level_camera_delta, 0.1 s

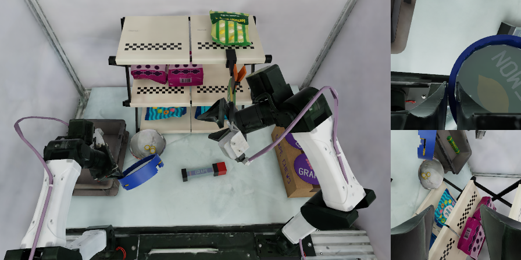R 36 505 350, -86 51 -7, -49 -78 38, 60. L -248 734 324, 23 92 32, 86 -34 37, 9. Camera 925, 1 83 56, 100 -1 0

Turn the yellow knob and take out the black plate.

R500500500500500500501 L533487492494483466491
